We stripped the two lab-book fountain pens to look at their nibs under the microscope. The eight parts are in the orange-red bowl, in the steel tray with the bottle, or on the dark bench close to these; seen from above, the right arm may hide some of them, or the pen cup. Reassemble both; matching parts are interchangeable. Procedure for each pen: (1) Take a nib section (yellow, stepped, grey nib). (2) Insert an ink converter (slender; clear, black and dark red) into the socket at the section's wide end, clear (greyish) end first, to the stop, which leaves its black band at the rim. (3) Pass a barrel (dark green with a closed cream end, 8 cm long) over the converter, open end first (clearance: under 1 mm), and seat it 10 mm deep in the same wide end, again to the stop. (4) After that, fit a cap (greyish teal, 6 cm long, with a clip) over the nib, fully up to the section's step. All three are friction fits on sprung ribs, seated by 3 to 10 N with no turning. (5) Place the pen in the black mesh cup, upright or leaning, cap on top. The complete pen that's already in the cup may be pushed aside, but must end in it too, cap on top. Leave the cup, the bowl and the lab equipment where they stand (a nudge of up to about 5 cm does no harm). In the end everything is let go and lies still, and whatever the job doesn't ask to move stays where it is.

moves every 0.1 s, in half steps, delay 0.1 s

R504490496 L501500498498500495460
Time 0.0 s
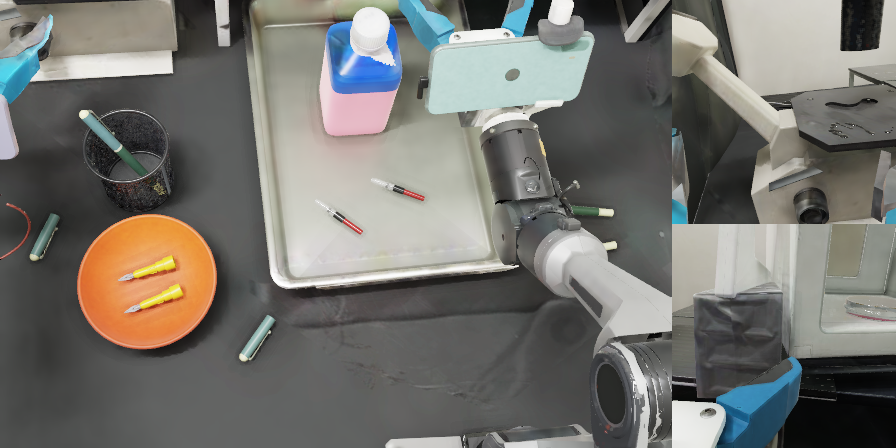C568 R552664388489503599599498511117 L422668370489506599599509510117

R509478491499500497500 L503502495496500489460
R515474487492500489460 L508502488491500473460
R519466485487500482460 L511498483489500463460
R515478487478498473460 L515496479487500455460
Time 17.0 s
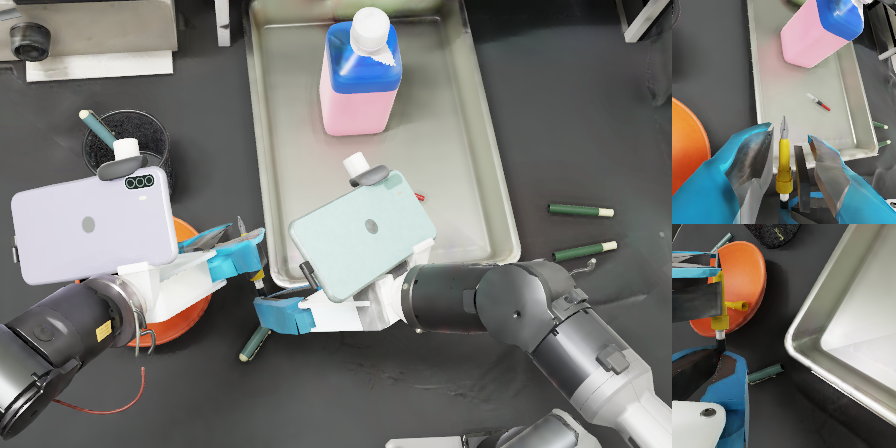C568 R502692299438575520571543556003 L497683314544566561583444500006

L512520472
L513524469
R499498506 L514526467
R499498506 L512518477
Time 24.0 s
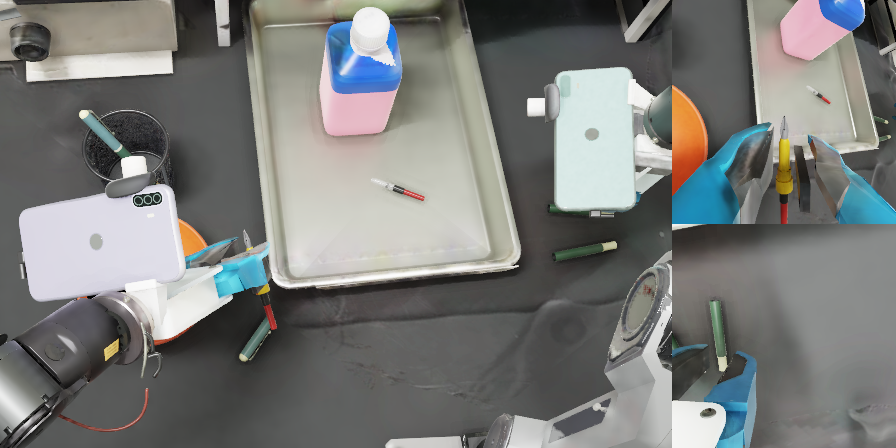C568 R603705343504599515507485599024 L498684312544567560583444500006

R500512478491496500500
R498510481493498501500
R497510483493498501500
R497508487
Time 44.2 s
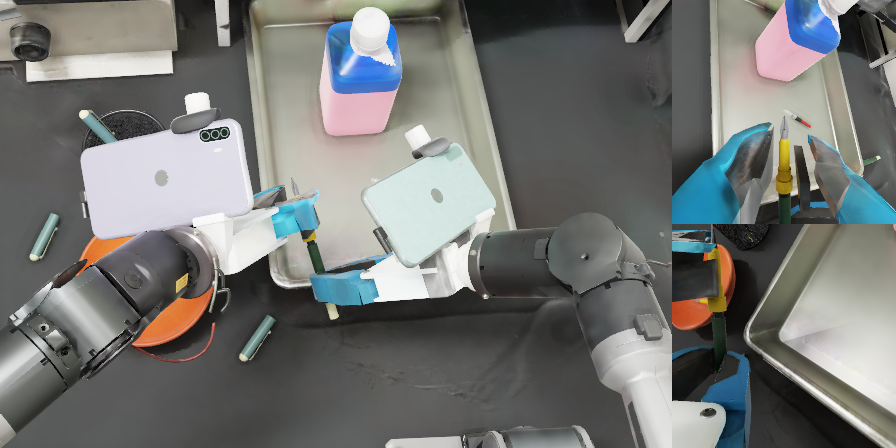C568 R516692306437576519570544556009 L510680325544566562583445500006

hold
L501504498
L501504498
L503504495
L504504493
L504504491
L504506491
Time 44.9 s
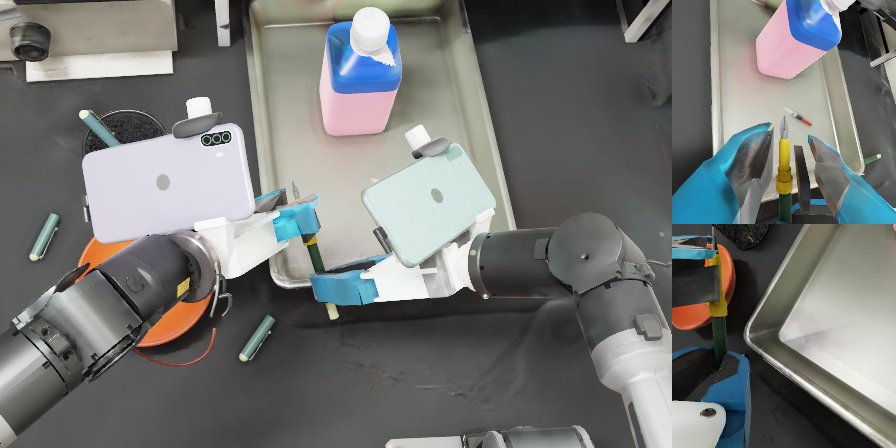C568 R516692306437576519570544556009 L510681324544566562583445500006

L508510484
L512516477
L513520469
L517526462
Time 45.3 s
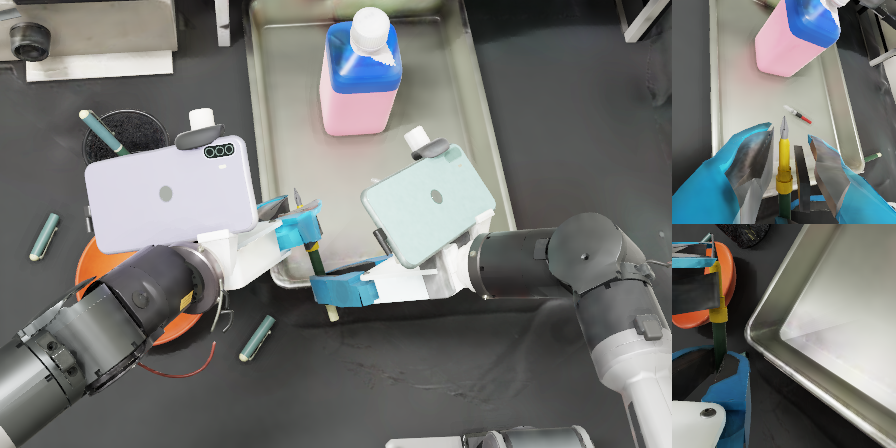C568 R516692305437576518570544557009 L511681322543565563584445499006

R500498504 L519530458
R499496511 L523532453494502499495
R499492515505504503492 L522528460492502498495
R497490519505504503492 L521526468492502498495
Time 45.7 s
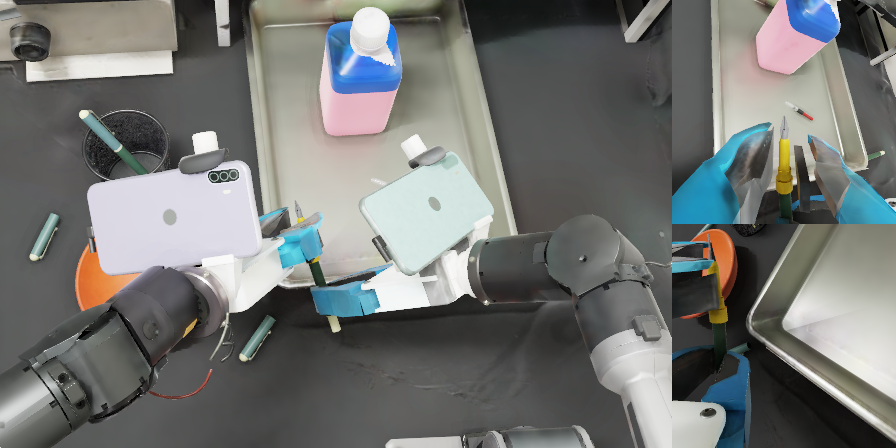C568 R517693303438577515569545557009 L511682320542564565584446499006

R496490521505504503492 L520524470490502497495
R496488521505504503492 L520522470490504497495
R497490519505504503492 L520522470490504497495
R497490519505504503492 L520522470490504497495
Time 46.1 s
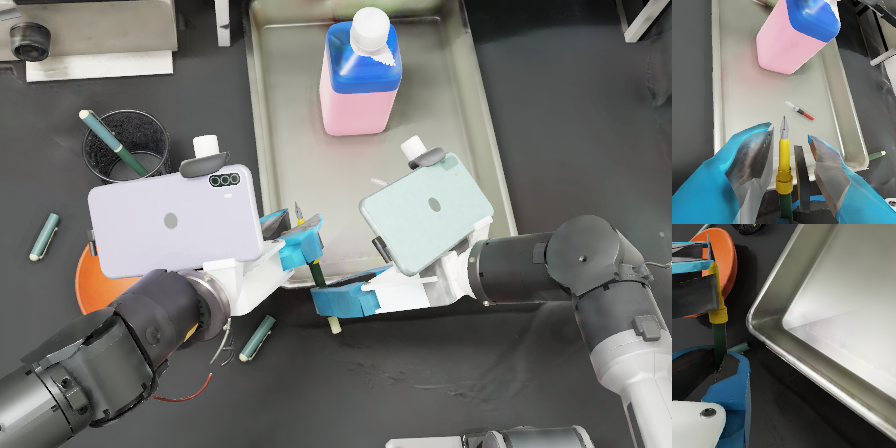C568 R517693303438577515569545557009 L511683319542564565584446499006

R499492515 L514514485493502496495
R500494513 L510508494493502496495
R500494513 L507504499493502496495
R499494511 L508504497494504499495
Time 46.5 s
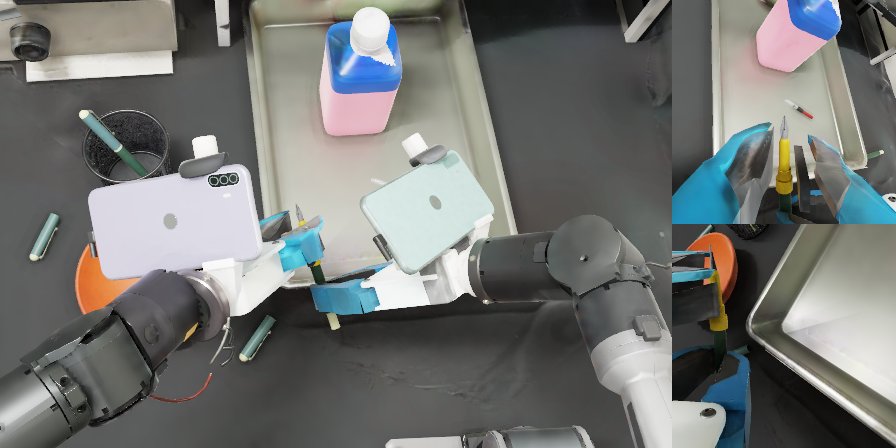C568 R516693304437576516569545557009 L511683319542564564584445499006

R501496507 L507504499494504499495
R503500504 L507506499496502500495
R504504502 L506506501
R504504500 L504506504
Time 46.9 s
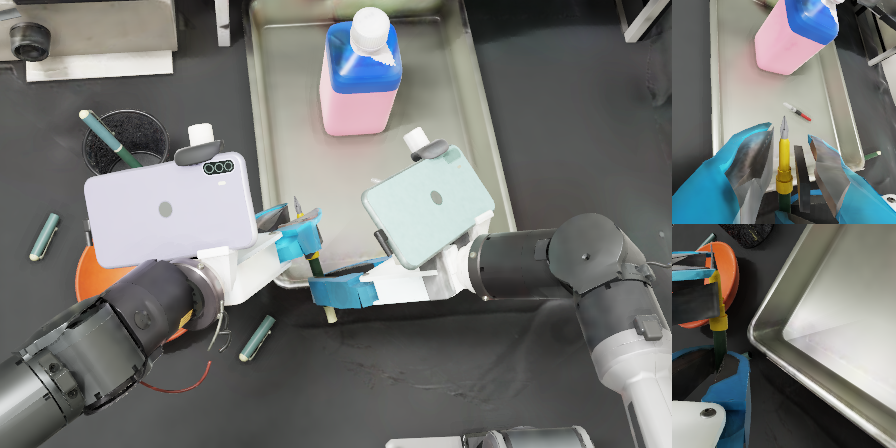C568 R516691305436575518569545557009 L511681321543564564583445499006

R504506497 L503504508
R503506495 L502504505
R502506492 L502506501
R503506490 L503506499
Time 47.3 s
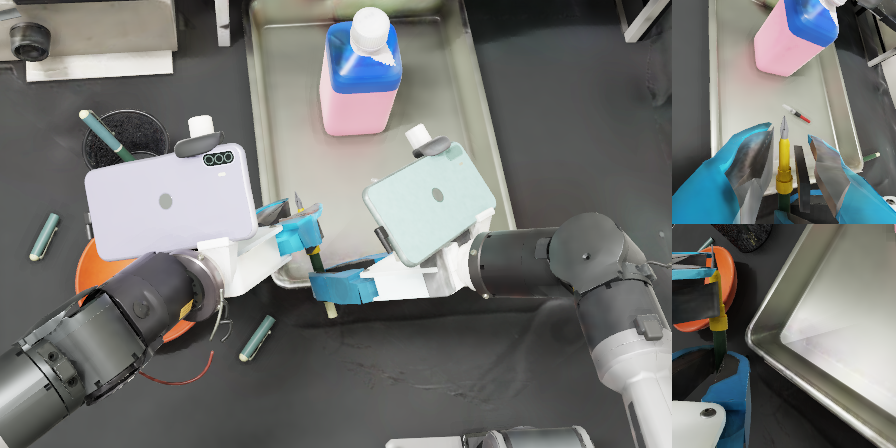C568 R516691306437575519570544557009 L511681322544564563583444499006

R503506490 L503506499
R503506490 L503506499
R502506492 L501506498
R500506491 L501506498
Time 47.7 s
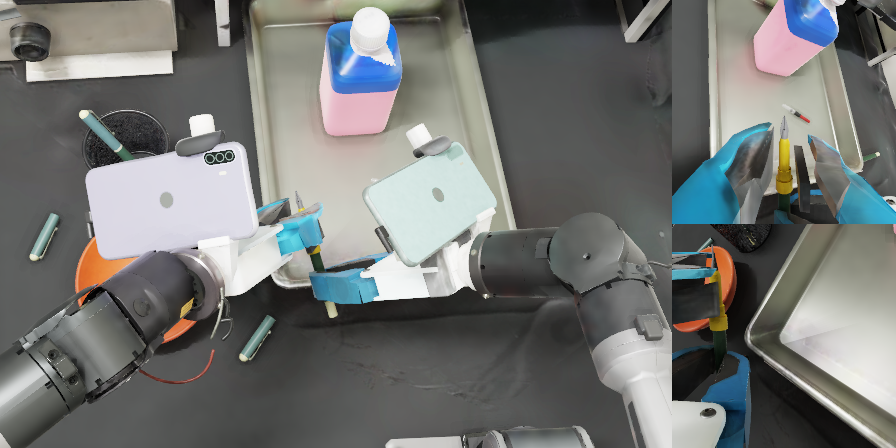C568 R516691307437575520570544556009 L511681322544564563583444499006

R500504491 L499506497
R500504491 L499504497
R499502493 L498504499
R499502493
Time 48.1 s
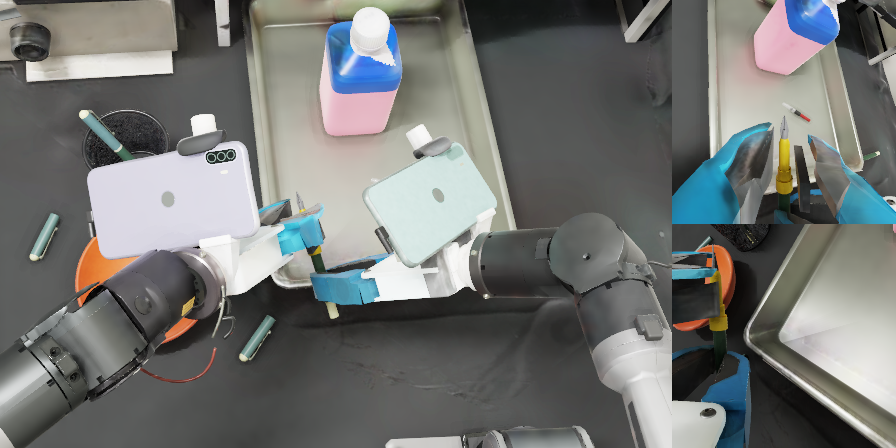C568 R516691306437575519570544556009 L511681322544565562583444500006

R498502495
R498502495
R498500495
R498500495
R498500495
R500500496
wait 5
L500500500500500500528
L500500500500500500528
L499500502500500500520
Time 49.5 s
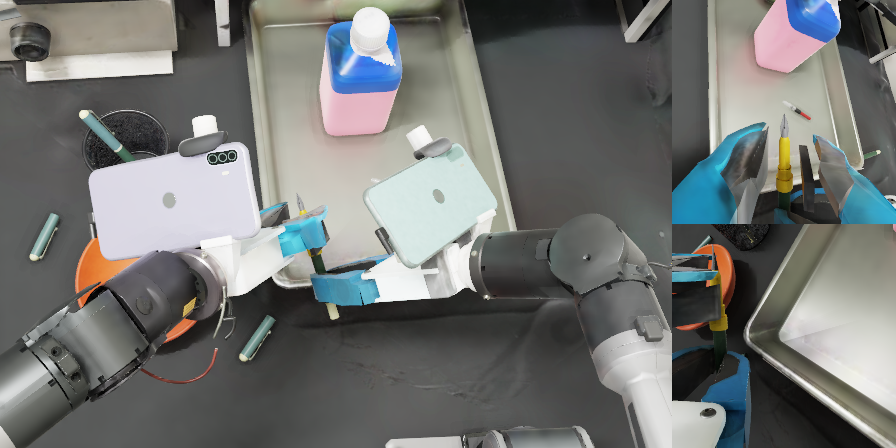C568 R516691306437575520570544556009 L512682321544566561583444500021

R499502497 L496494507
R499502497 L496492507
R499502497 L496492507
L497494505
L490486497
L483478489501498498500
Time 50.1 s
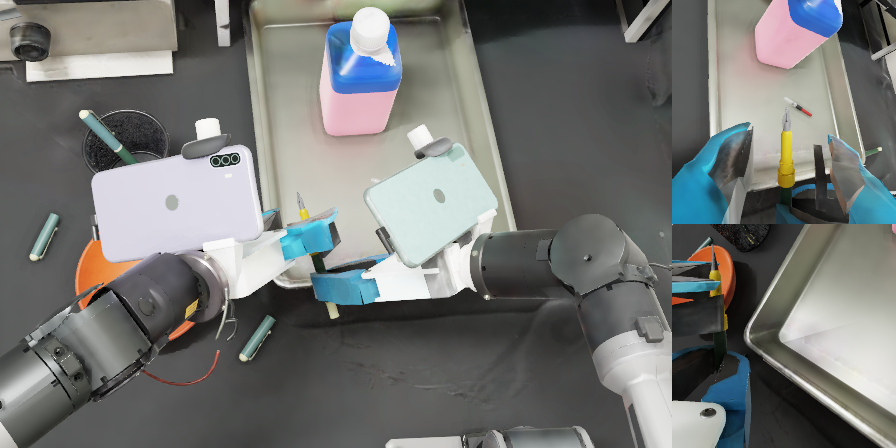C568 R516691306437575520570544556009 L512683320544566561583445500033

L462478486496490496500
L445484484489480495500
L429502494482468491500
L423518502478460487500
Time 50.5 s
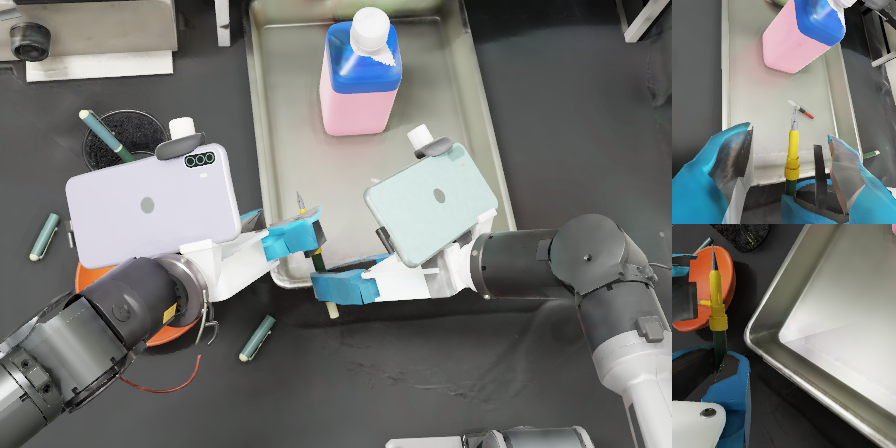C568 R516691306437575520570544556009 L506680319542567562582444505033

L420526507477456484500
L423528506477454484500
L427526504477454484500
L429524503478452482500
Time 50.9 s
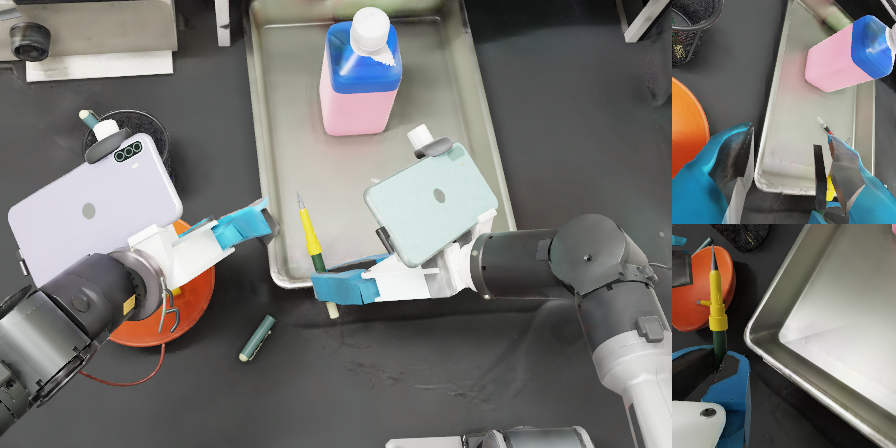C568 R516691306437575520570544556009 L494684320532571562574440531033

L430524501478452482500
L431524499478452482500
L434522498479452483500
L435522496479452483500
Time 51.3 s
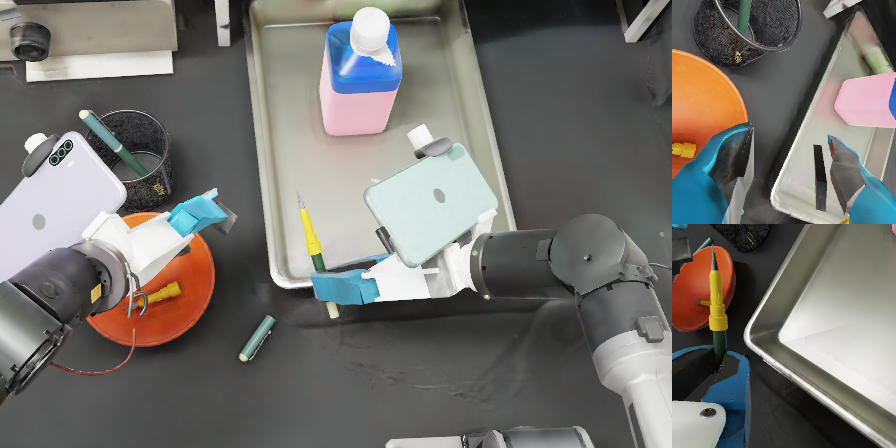C568 R516691306437575520570544556009 L482688321522576561558440555033

L437522496480452481500
L438522494480452481500
L441520493482452482500
L444520492482452482500
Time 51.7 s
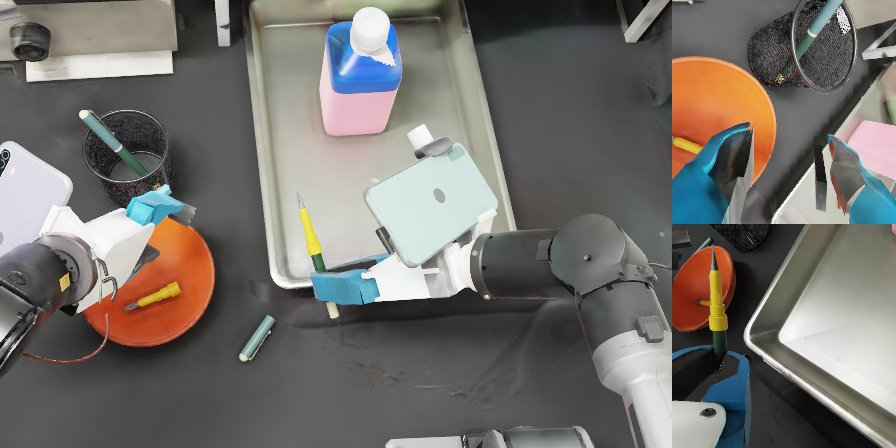C568 R516691306437575520570544556009 L472691321513581557537442573033

L446518491482452482500
L446518491483450480500
L449518490483450480500
L451518491482450482500
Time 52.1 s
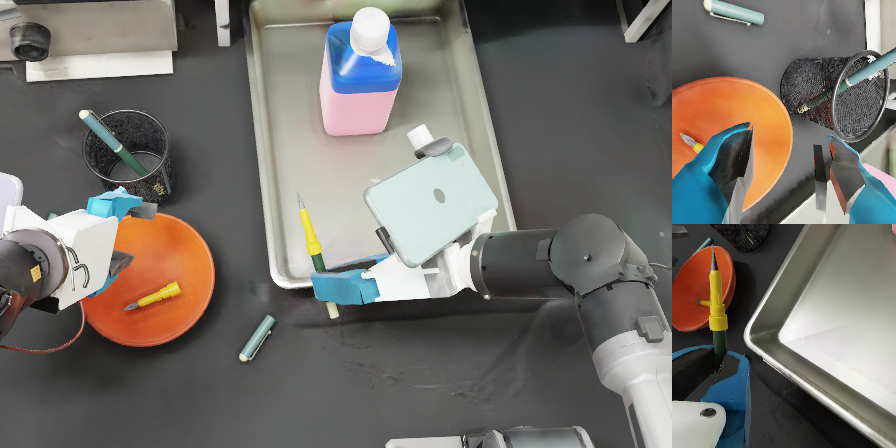C568 R516691306437575520570544556009 L463694320507585552511447584033

L453518490482452482500
L455516491484450483500
L456514494485450481500
L458512495485450481500
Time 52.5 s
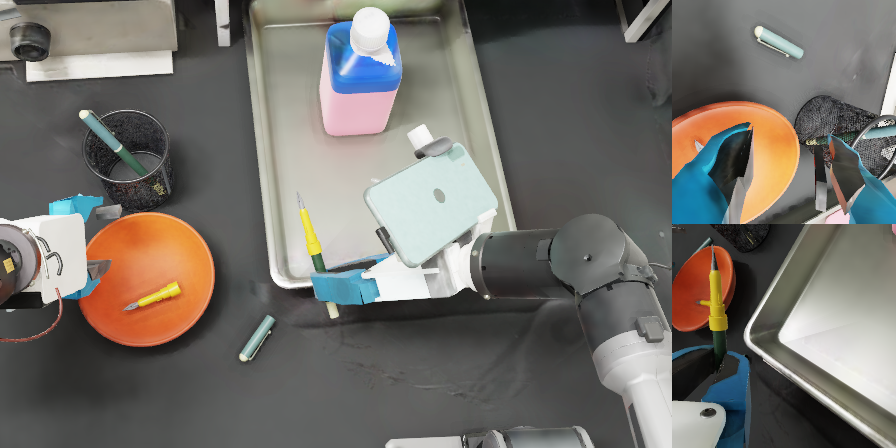C568 R516691306437575520570544556009 L455697319501589546484455588033

L460512496485450481500
L462512495484450483500
L462512495486450484500
L462512495486450484500
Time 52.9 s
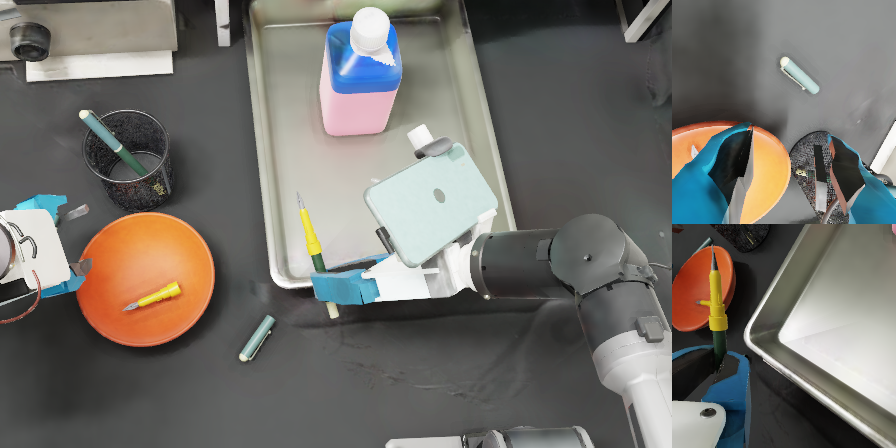C568 R516691306437575520570544556009 L448700318498592538457464583033

L462512495486450484500
L464510496487450482500
L467510495487450482500
L467510495486450484500
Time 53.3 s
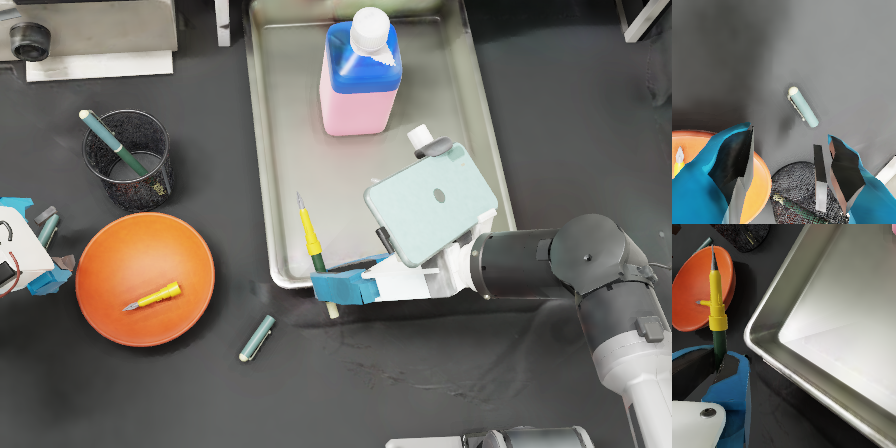C568 R516691306437575520570544556009 L442702317496595531434474571033

L469510496486450484500
L470508496487454485500
L479506496490464488500
L484504496492470489500
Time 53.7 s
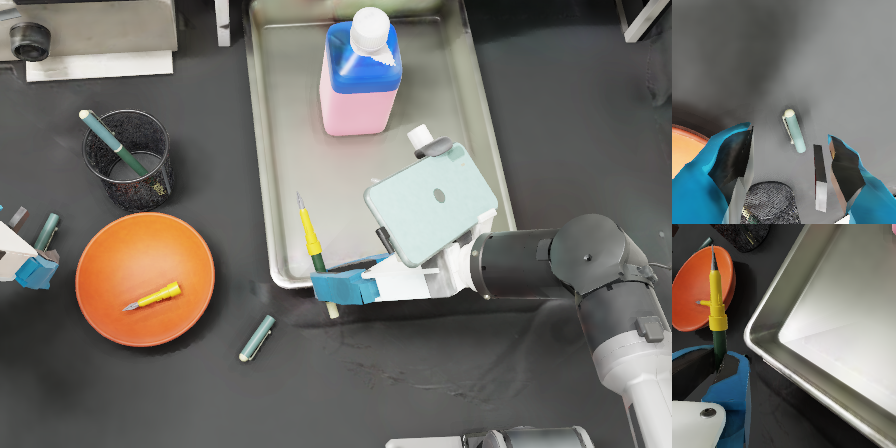C568 R516691306437575520570544556009 L437703316497597523417484553033

L486504497491472491500
L485504499491472491500
L487502500493476492500
L487502498493478492500
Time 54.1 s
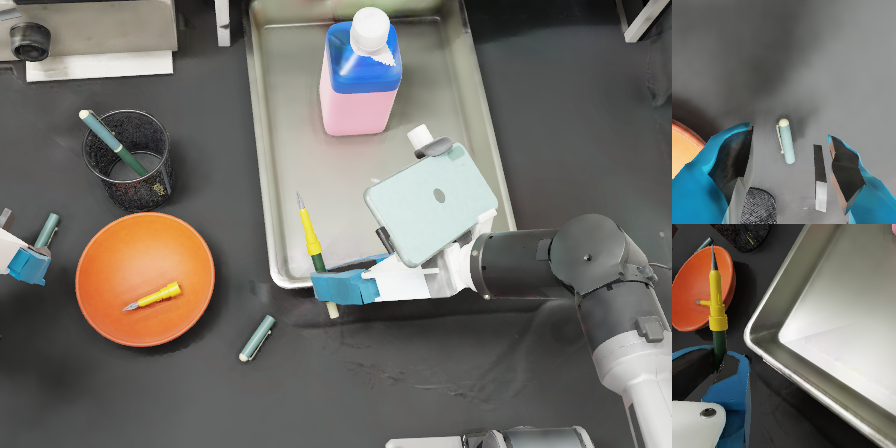C568 R516691306437575520570544556009 L434704316498598519410490542033

L487502498493478492500
L492502498494484495500
L498500499497490496500
hold
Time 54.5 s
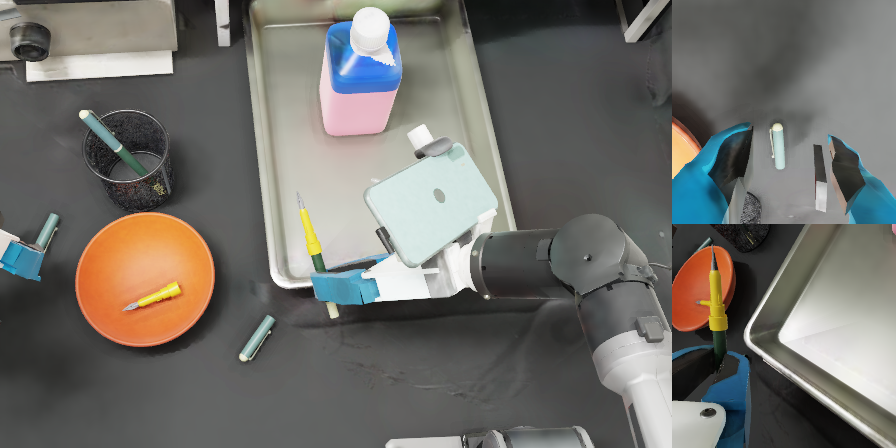C568 R516691306437575520570544556009 L432705316499599516406494534033

hold
hold
L504504509496496498500
L508510520495496497500
L511526528490498497500
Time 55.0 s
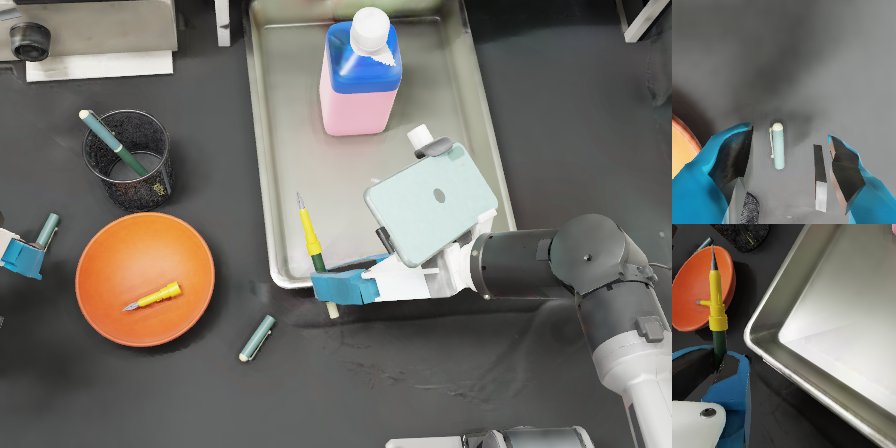C568 R516691306437575520570544556009 L432705317499599515405495532033

L515538532487500498500
L516546521485502499500
L512550513485502499500
L506542505488500501500
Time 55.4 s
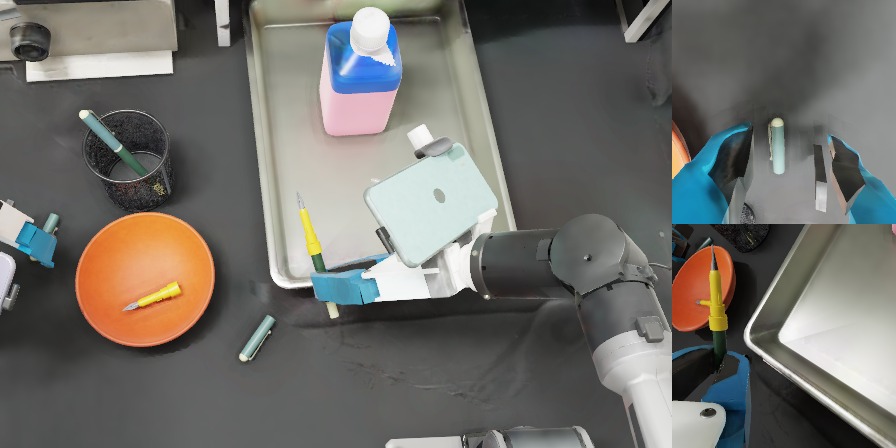C568 R516691306437575520570544556009 L434712321501600508405498531033

L503532504493500501500
L502520505
L499514506499502502500
L499510506
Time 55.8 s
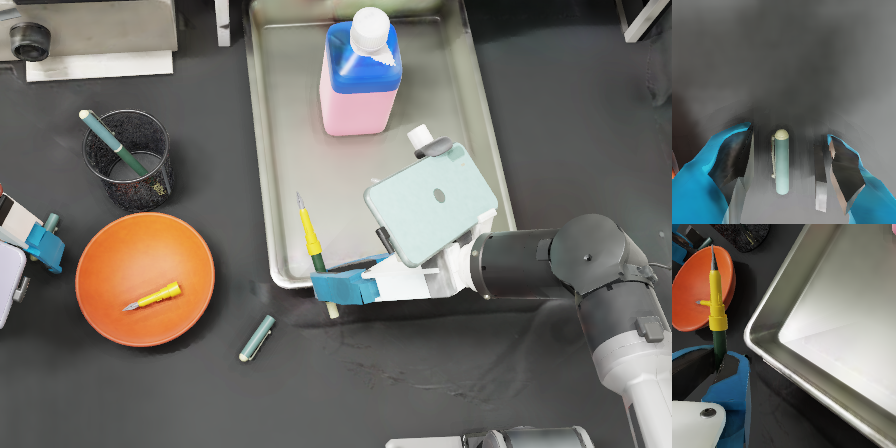C568 R516691306437575520570544556009 L434716320501600503405500530033

L500510504
L500510504
L501510503
L501510503499502502467
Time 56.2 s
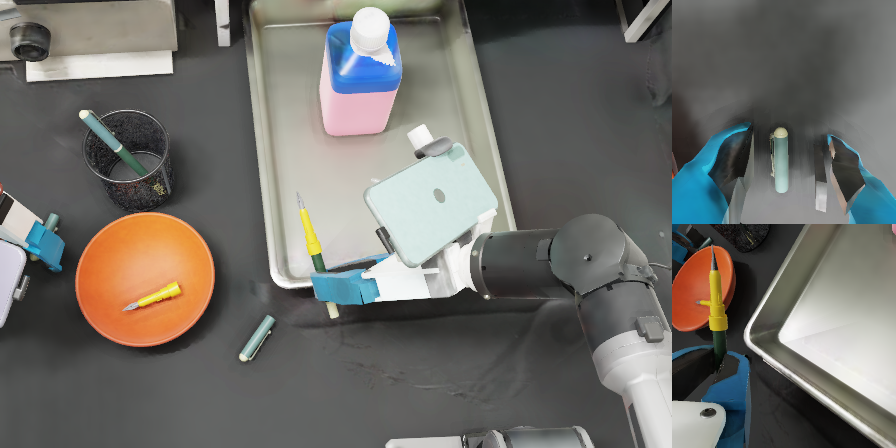C568 R516691306437575520570544556009 L434716321501600503405500530033

L501510503499502502467
L500510500499502502481
L499506497499502502491
L499506497500502500491
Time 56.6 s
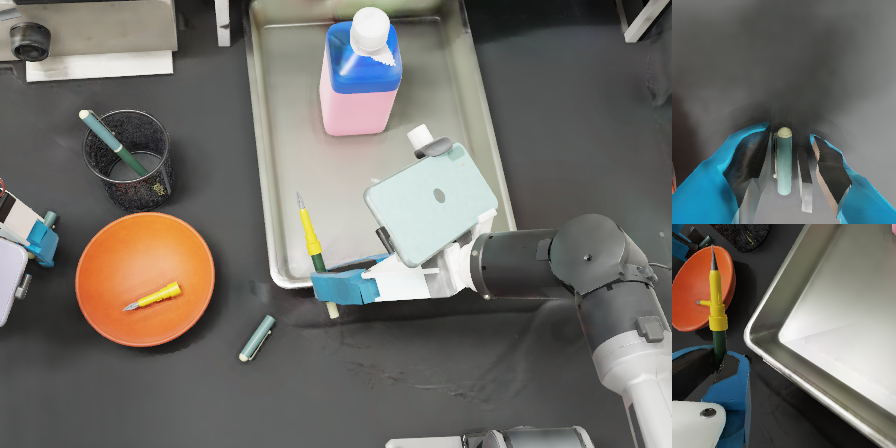C568 R516691306437575520570544556009 L434717322501600503405500531010

L501506498500500500491
L499506497
L499506497
L500494500
L500484500504500500491
L500450500515500501491
L500416500524502501491
L505402503530510502491
L513406502530518504491
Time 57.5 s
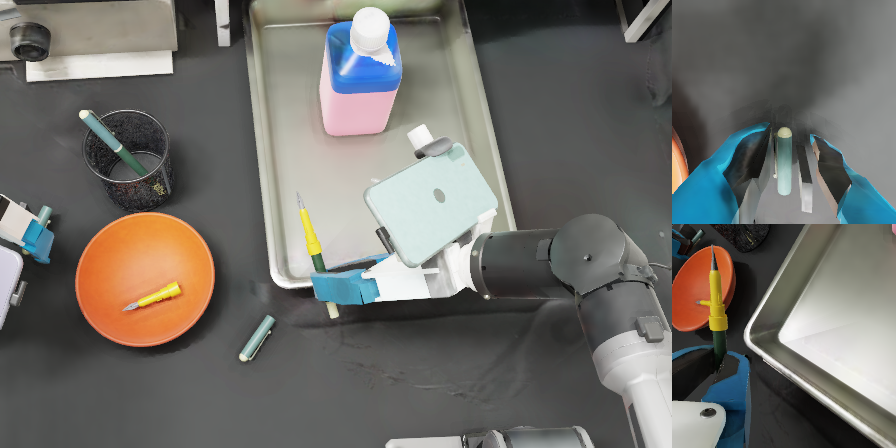C568 R516691306437575520570544556009 L434710322500599510405496531009

L525436499521532506491
L534458499516540508491
L536472500513546511491
L534474504512550513491
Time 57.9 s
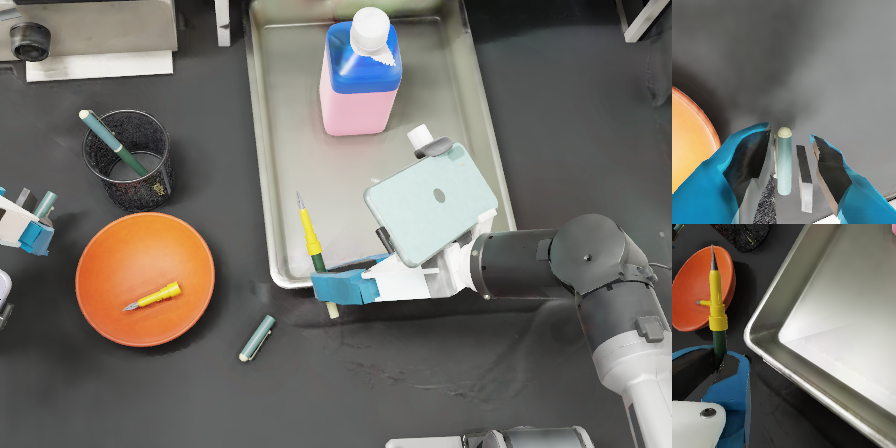C568 R516691306437575520570544556009 L438702322500598521411490545009

L532472507513550513491
L532470507513550513491
L533468510516550513491
L533468510516550513491
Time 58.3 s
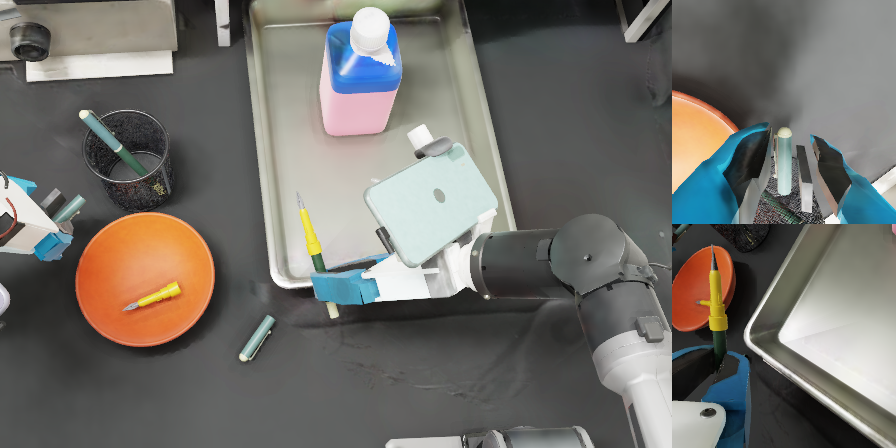C568 R516691306437575520570544556009 L444700323500597524427484567009

L532468512516550513491
L533470510516550513491
L533468510518550513491
L534466512518550513491
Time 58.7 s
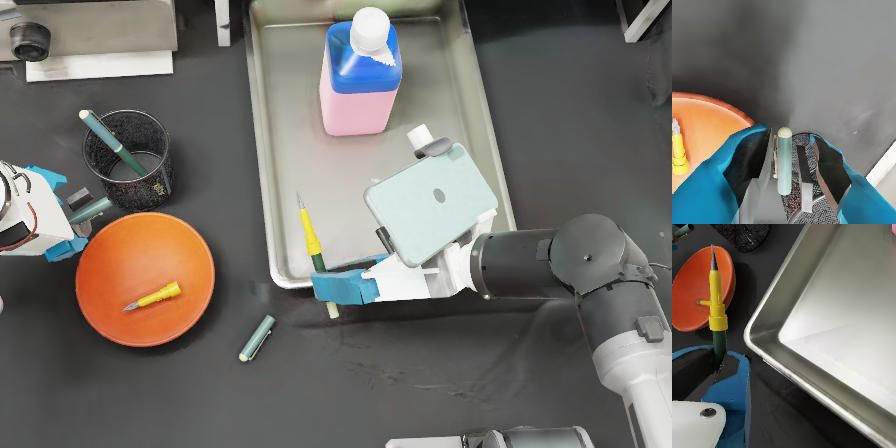C568 R516691306437575520570544556009 L450698324502596529449476582009

L537468512518548513491
L537468512519548512491
L538464514519548512491
L538464514519548512491
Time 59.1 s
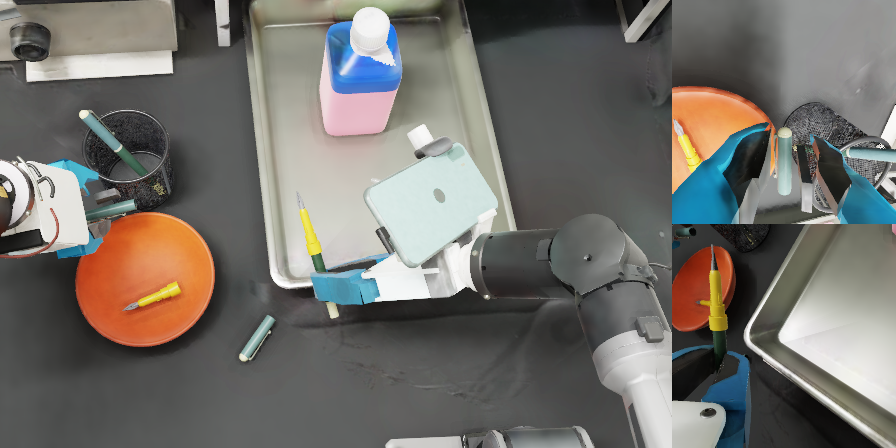C568 R516691306437575520570544556009 L456696325505594535474467591009

L540464513519548512491
L541460516521548511491
L542458519523548512491
L544456520523548512491
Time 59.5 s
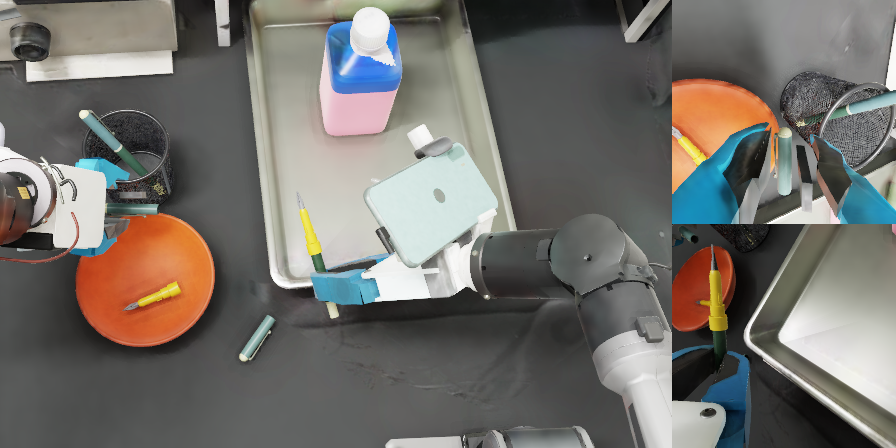C568 R516691306437575520570544556009 L462694326508592539501461592009

L547454519524548510491
L546452521524548510491
L548452520524548510491
L553452520524546510491
